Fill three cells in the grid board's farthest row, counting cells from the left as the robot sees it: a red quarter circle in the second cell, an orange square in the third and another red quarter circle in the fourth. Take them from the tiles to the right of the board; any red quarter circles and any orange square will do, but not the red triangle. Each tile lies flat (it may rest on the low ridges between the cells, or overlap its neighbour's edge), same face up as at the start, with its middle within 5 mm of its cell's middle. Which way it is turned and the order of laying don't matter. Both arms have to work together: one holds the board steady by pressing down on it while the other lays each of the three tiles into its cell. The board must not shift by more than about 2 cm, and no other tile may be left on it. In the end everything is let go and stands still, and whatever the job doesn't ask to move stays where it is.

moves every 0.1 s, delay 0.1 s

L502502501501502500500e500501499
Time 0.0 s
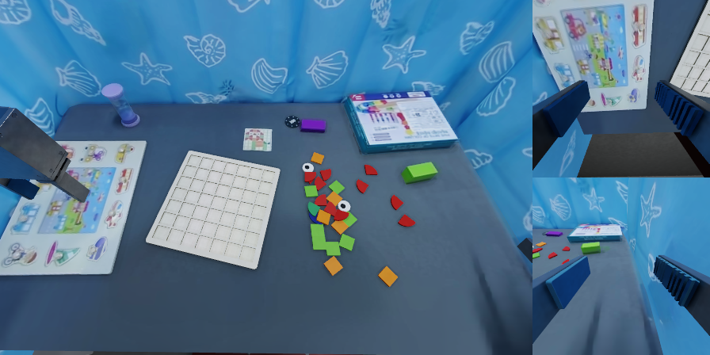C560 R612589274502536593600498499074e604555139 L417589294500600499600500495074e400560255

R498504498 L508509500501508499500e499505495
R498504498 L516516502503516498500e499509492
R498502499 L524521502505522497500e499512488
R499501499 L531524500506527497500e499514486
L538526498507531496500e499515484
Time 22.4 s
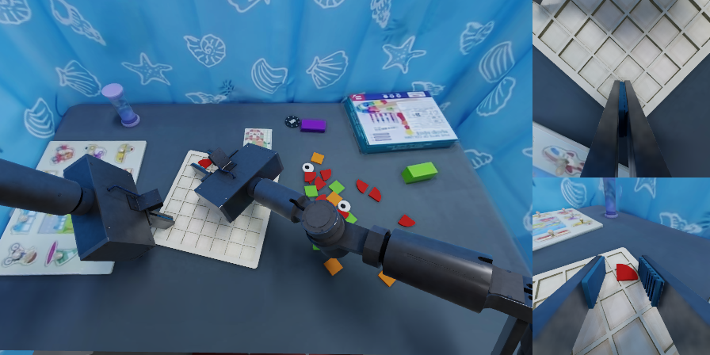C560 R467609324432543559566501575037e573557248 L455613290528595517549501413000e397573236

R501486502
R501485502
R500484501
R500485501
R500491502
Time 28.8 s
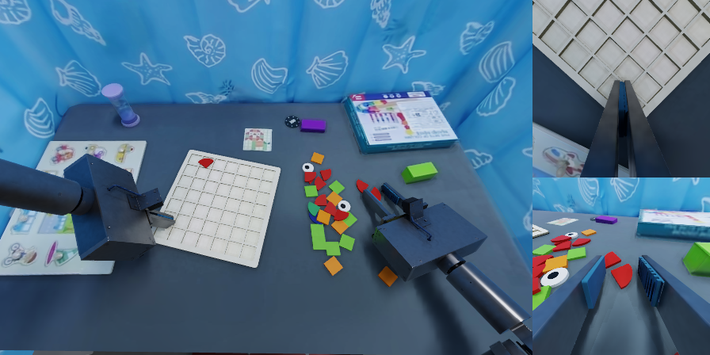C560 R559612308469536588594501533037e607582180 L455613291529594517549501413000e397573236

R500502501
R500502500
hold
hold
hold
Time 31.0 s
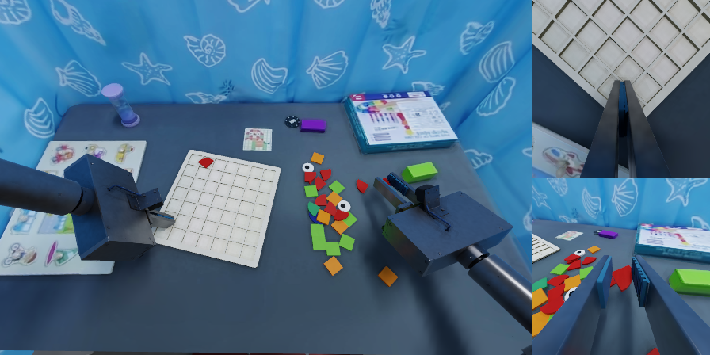C560 R559601308469537588594501533022e612582184 L455613291529594517549501413000e397573236

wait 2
R500500501500501501490e498500499
R501500501499502503490e498500500
R501500501498503505490e498500500
R502500502497504507490e497501500
R503500502496505509490e496501500
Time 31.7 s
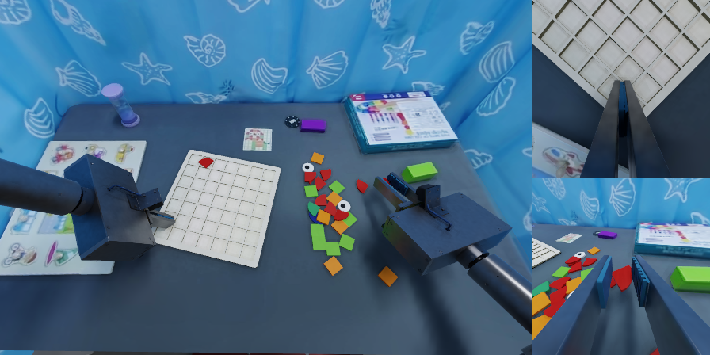C560 R560601308470537588595507529022e611582184 L455613291529594517549501413000e397573236

R503500502496506511490e496501500
R503500503495508513490e495501501
R504500504494509515490e494501502
R504500504494510517490e493501501
R504500503493511518490e492501501
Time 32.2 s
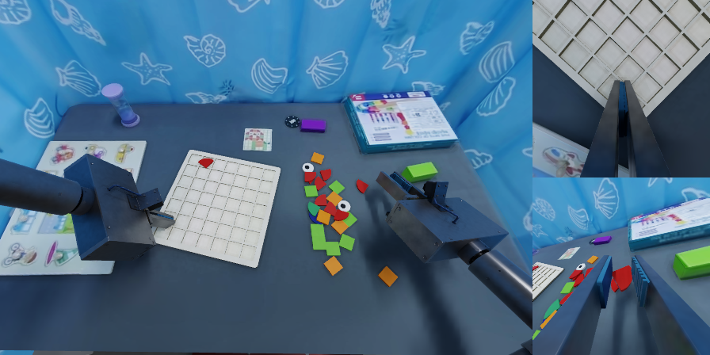C560 R562600310473538589592536512022e608583184 L455613291529594517549501413000e397573236

R505501503492511519490e492501501
R505501504492512521490e492501501
R504501503492513522490e491501501
R504502503492513523490e491501501
R504502503492514524490e491501501
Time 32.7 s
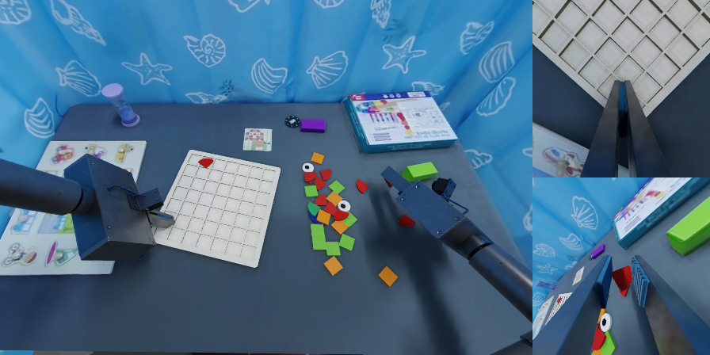C560 R564601311478541588570570485022e604583185 L455613291529594517549501413000e397573236

R504502502491515524490e490501502
R504502502491515525490e490501502
R504502502492515525490e490500501
R503503502492515525490e490500501
R503503501491516526490e490500502
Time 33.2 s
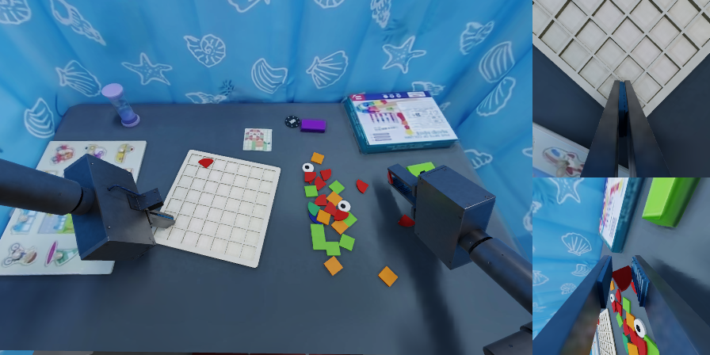C560 R566602313482545587521588459022e599583186 L455613291529594517549501413000e397573236

R503503500491516526490e490500502
R502504500492516525490e490500501
R501504500492516525490e489500502
R501503500492516525490e489500502
R500504499492516525490e490499502
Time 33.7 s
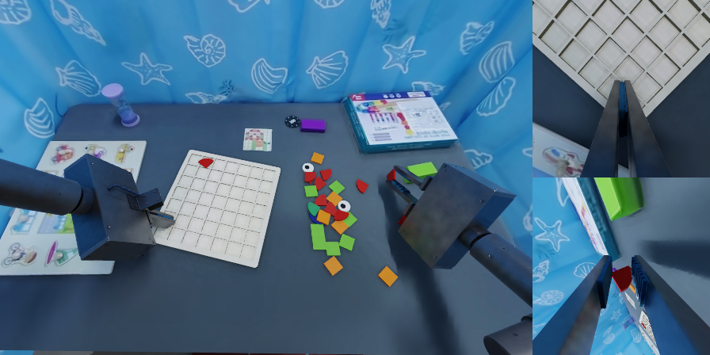C560 R568604312484550585463577447022e594583187 L455613291529594517549501413000e397573236

R500504499492515523490e491499502
R500504499492515522490e491499502
R499504498493515522490e491499501
R499503498493514521490e492499500
R499504498493513519490e492499501
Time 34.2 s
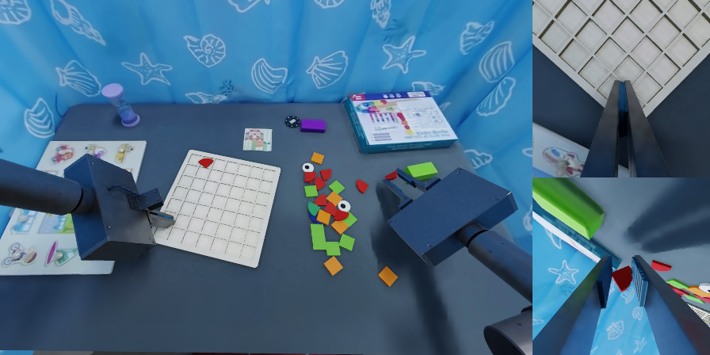C560 R568607311485556582422544455022e589583188 L455613291529594517549501413000e397573236

R499503498494512518490e492499501
R499503498495511517490e493499500
R498503498495511515490e494499501
R498503498495510513490e494499501
R499502499496508511490e495499501
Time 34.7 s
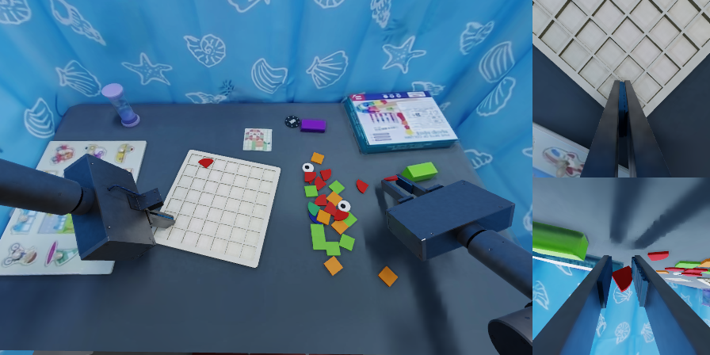C560 R567608310484558579405513471022e586582188 L455613291529594517549501413000e397573236

R499502499497507509490e496499501
R499502499497505507490e497499500
R499502499498504505490e497500501
R500501500499503503490e498500500
Re499500500
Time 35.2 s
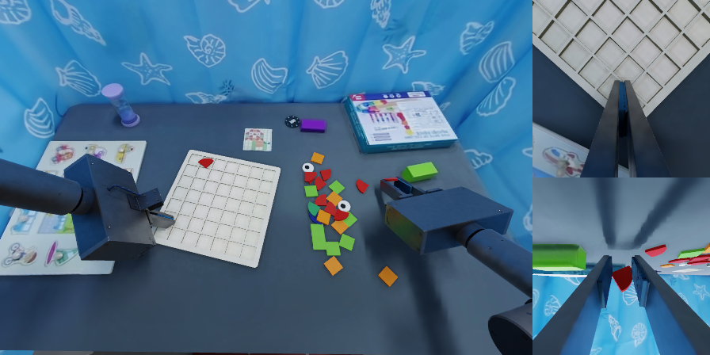C560 R567609310484560578402501479022e584582189 L455613291529594517549501413000e397573236

hold
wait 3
R500501500
R500503500
R500504500e519504502
R500504500e525505504
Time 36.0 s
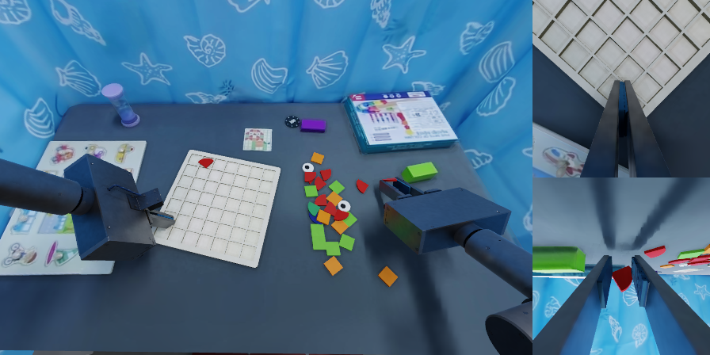C560 R566610310484560578402499480022e586582189 L455613291529594517549501413000e397573236

R501504500
R501504500
R500503500e515502503
R500503500e519502504
R501503500
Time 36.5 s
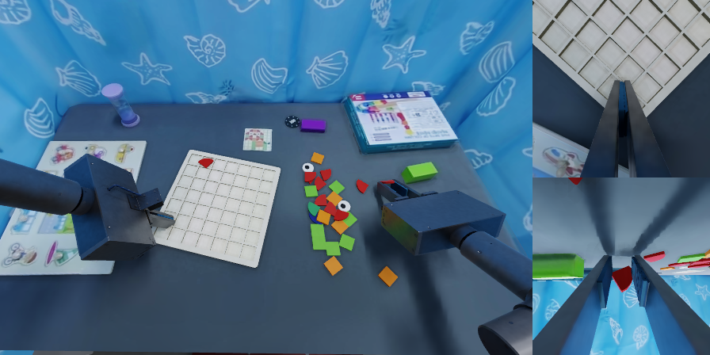C560 R566612310484560578402500480022e593584190 L455613291529594517549501413000e397573236

hold
hold
hold
hold
R500500500500500500521
R500500500500500500520
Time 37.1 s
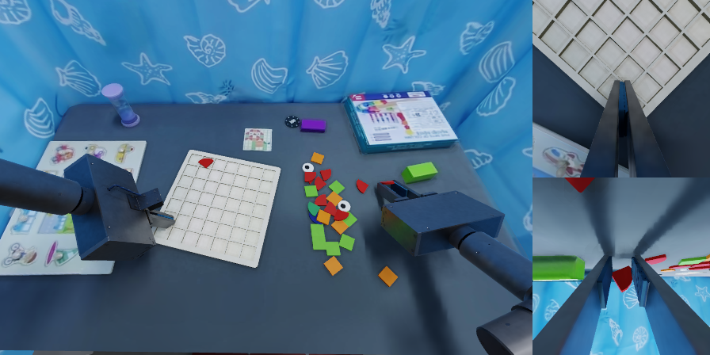C560 R566612310484560578402500480031e595584190 L455613291529594517549501413000e397573236

R500500500500500500510
hold
hold
hold
R500494500
R500488500
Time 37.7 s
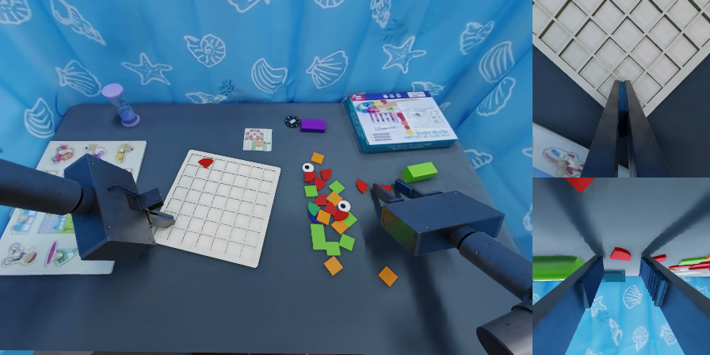C560 R566611310484560578402500480042e595584191 L455613291529594517549501413000e397573236

R500487500e510501508
R500487500e512501509
R501489500
R500495500
hold
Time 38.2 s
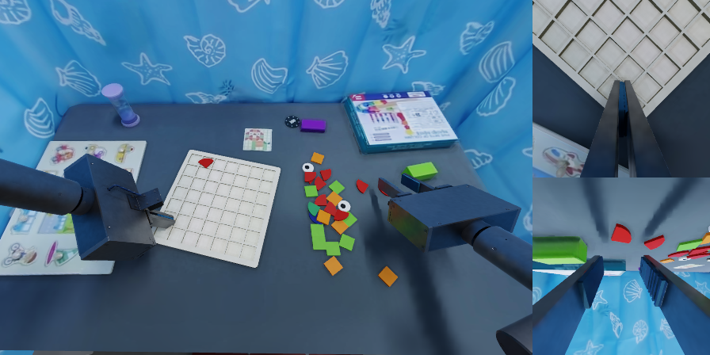C560 R567605310484560578402500480042e598584194 L455613291529594517549501413000e397573236

hold
hold
R500494500500500500494
R500488500500500500494
R499486500
R500486500e508501511
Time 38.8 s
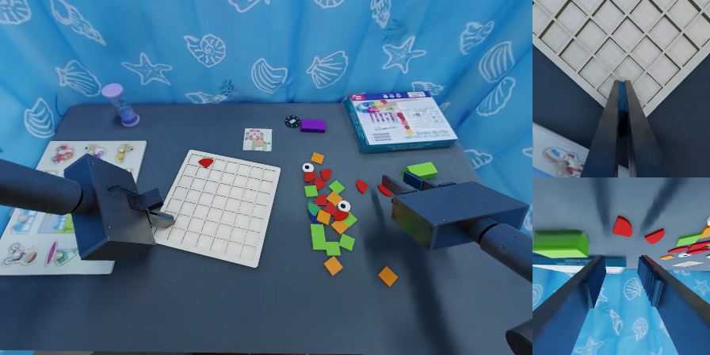C560 R567602310484560578402500480037e598584196 L455613291529594517549501413000e397573236

R500486501e510501512
R500487501
R500492500
R500498500
hold
